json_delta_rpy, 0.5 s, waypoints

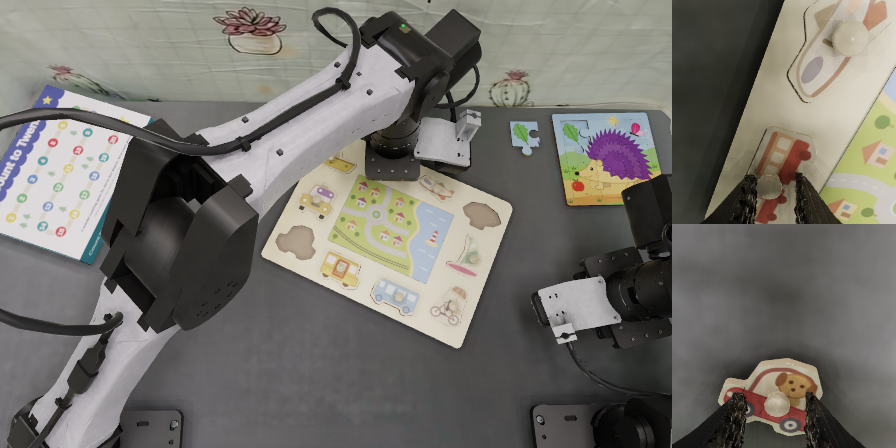R 154 -298 20, 1 -1 -100, 97 24 1, 32. L 348 -53 24, 3 -9 -100, -100 7 -3, 21. Camera 82 33 627, 29 -2 -96, -1 -100 1

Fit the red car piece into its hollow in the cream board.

{"right": {"position": {"x": -0.1, "y": 0.0, "z": 0.0}, "grip": 0.00}, "left": {"position": {"x": 0.0, "y": -0.2, "z": 13.0}, "rotation": {"roll": -0.3, "pitch": 0.2, "yaw": -0.1}, "grip": 0.33}}
